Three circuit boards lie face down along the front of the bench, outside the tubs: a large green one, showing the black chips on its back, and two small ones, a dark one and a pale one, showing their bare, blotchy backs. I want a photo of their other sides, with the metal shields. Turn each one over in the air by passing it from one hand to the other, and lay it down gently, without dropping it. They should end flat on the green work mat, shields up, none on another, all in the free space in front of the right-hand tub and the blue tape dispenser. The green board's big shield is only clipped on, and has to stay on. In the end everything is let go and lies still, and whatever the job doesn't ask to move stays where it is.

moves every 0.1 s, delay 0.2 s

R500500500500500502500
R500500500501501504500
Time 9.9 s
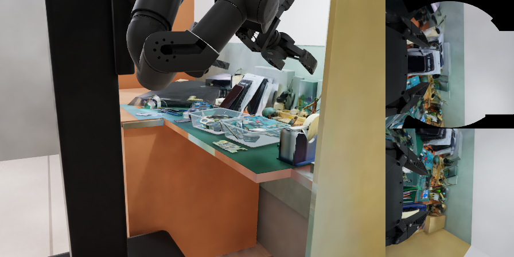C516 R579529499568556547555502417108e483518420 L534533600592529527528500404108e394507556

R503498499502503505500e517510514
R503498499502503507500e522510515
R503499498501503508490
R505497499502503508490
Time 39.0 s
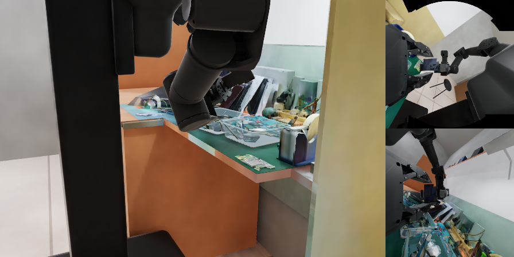C516 R521533519523490597551586497068e512488393 L522532517489514402415550516055e484477621

R498513494472500506490 L475513549511492498500
R499517495468499507490 L466518550513492498500
R502518497468497506490 L461519550515491499509e424482524
R504517499468496505490 L460520548516491500509e418484516
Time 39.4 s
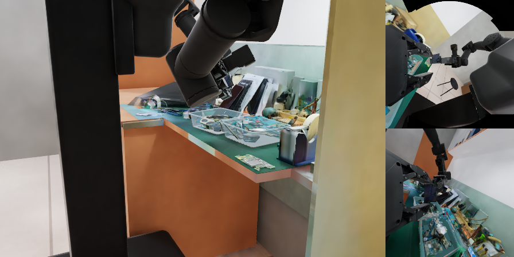C516 R521542516523531592543582462068e518477390 L512538535499528404415550516055e467471629

R505519500468495503490 L459519546516491501512
R505518502469494502490 L458520545518492501508
R505519502471493502490 L458521545520492502510
R505518503472492501490 L458520544520492503507
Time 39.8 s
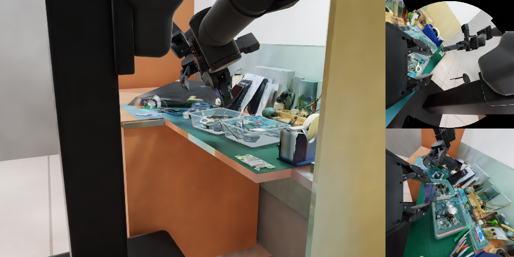C516 R521554512513575565541556428068e525476394 L495547554508552415413545519067e436464632

R504523500471491499490 L458521543521493504509
R500526500472490498490e509565557 L459522544523493504506
R495525498475490498490e507551554 L460521545524493504507
R491524497478491498490 L458521544525494505505e459475470
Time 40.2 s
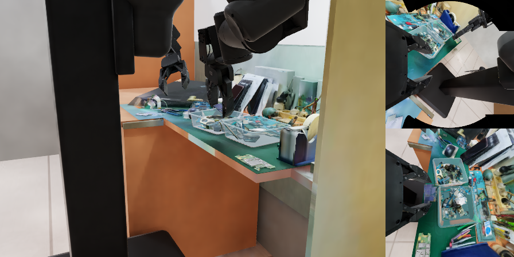C516 R520563509508594532549524417068e529493406 L478556570511573433409534522075e411459625

R492516497486494499490 L457521544527495506500e469471473
R499509496492496497490 L453521544528496507500
R502504498496498498490e524487514 L457520539526497506500
Re515490508 L462518534524497506500
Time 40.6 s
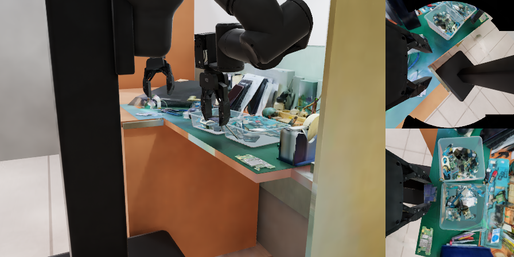C516 R517571507508599507558501418068e539502423 L459566592507596471405515526081e393451611

L471513524518498505500e494487491
L479509515513498504500e499490498
L488505506506499502500
Re505496502 L494502498
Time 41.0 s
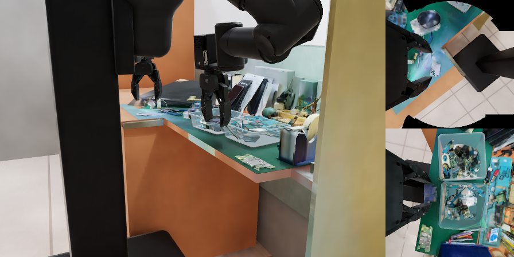C516 R518571507509599505559499419068e544499426 L448572603501600498403502525081e388446605

Re505496502 L498501500
hold
hold
hold
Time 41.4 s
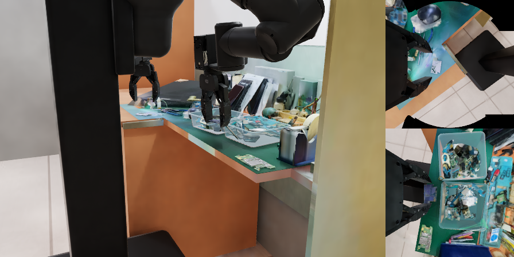C516 R518571507509599505559499419068e545498427 L446572604501600501403500525081e388445605

R497503500500505500490
R496506499500511500490
R492516498500516501490
R491524498500519501490e487514501
R491528497499511501490e493509503
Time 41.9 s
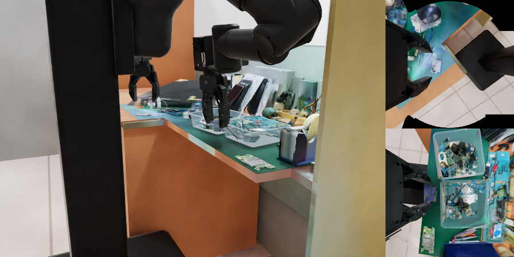C516 R518574508510599505547500411068e543500427 L446573604500600501403500525081e388445605

R494526497
R499519497
R500513498
R499507499
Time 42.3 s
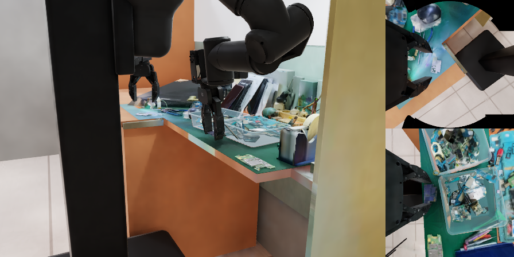C516 R516583507510599504538500407068e540504428 L446573604500600501403500525081e388445605

R499503499
hold
hold
hold
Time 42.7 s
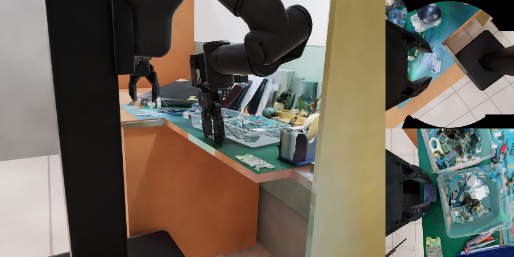C516 R515585507510599503538499407068e540504428 L446573604500600501403500525081e388446605

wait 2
R500500500500500500514 L500503500500504500500
R500500500500500500509 L499506500500508500500
R500499500500500500507 L498516500500511500500
L497525501500512501500
R500493500501502500500e507494501 L497525500500507501500
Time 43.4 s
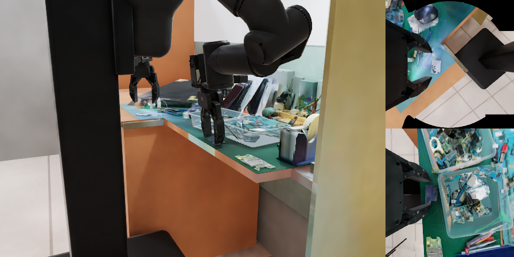C516 R515585507510599503538499407076e540504428 L446576604501600501406501534081e390447608

R500486500502503501500e508492499 L498522500
R501479502505510503500 L499516499e514506513
R502476503508518504500 L499511499e512504511
R502477505511524506500 L498505499
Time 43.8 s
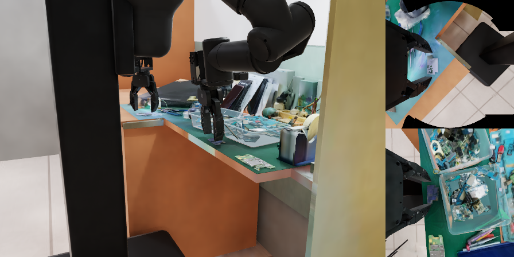C516 R515580507508600506531503405076e541502426 L446584604501600501408500540081e395451614

R502479506513527507500 L498502500
R504482507514528508500 L499500500500500501482
R503484508515528508500 L499500500500500500482
R504485508516528508494 L500500500500500500486
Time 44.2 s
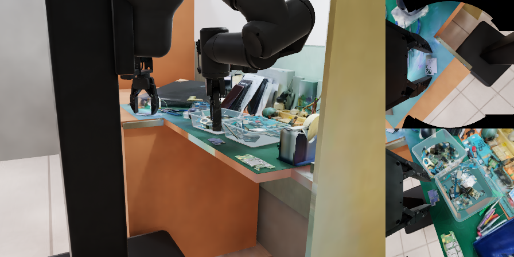C516 R517573510504598519499519402076e537500419 L445586604500600501408500540080e397451616

R500500500500500500494 L500500500500500500494
R500500500500500500495 L500500500
R507495508505506500500 L500500500500500500496
R501497500502504501500
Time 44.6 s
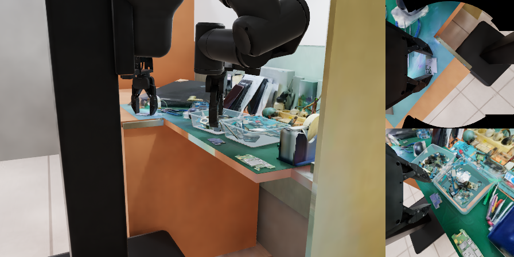C516 R518570513504595531477531408071e533500413 L445585604500600501408500540068e397451616

L500500500500500500506
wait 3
L500500500500500500490
hold
L500493500
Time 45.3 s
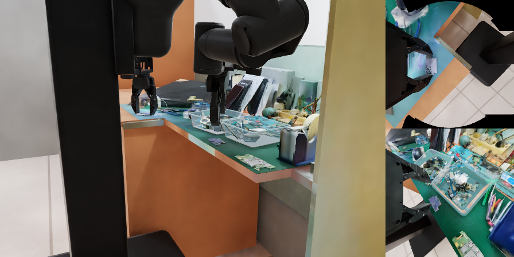C516 R518569513504594533473532409071e532500413 L445585604500600501408500540068e397451616

L500486500499499501490
L504475497496494507490
L508469494494491511490
L519468490491487513490
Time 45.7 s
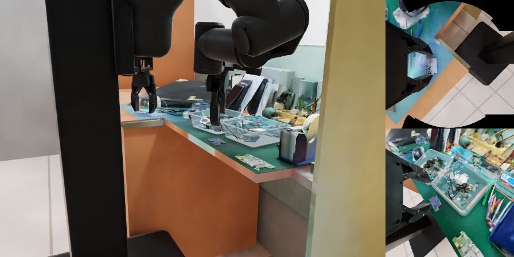C516 R518569513504594533473533409071e532500413 L444582603497600499408497538068e396450615

L522470486488483517490
L529473483487482517490e533513525
L530476482486481517490e537513525
L528479478485480518490
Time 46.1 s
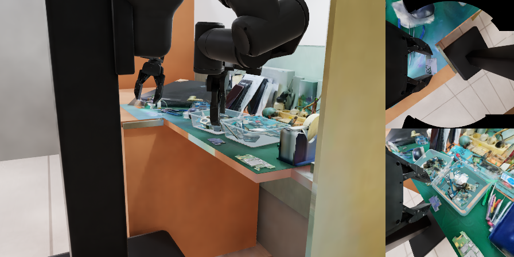C516 R518569513504594533473533409071e532500413 L451568596474594476404477516068e403453620

L529480478485479517490
R500500500500504503500 L531481476484479516490
R500499500500507506500 L531482476483479515490
R499495503501513511500 L532482475483479514490
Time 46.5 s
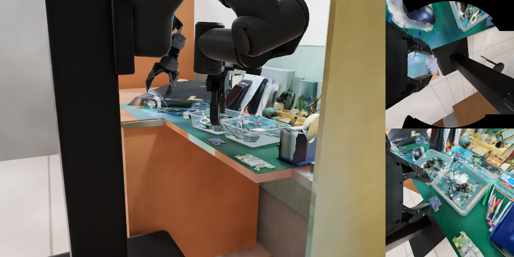C516 R518569513504595532471532410071e532500413 L462559585464575445411455496068e416458628

R500491506501518514500 L532482474482478514490
R500479514505523517495 L532483472481478513490
R500468521509526520495 L531484471481478513490
R500457527515524520492 L530484470479479513490
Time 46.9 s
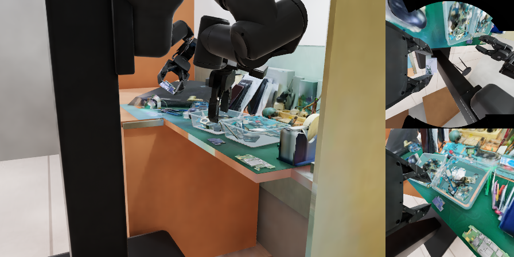C516 R518565515493593535445525421070e531502414 L476551573475549417425436484068e427462632

R500450531519522518494 L530484470478480512490
R498447531523517518493 L529485469477481512490
R495447532526513518495 L529484468476481511490
R496457523525508515500e423516488 L530485467475482511490e512527495
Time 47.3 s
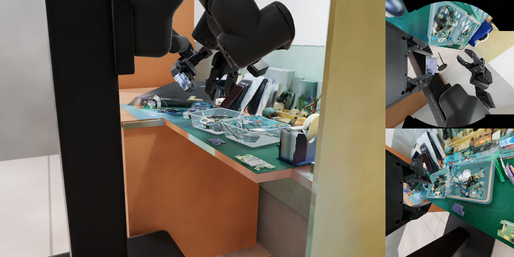C516 R516545528481577561418522446062e520506413 L491543561498517401441420488068e435468632

R494465518524504514500e420516497 L529485467475483511490e511531493
R495483510517503512500 L527484469476485509490
R498492505511502508500 L523486473478488507490
R499498501505501504500e472507510 L518490480483491505490
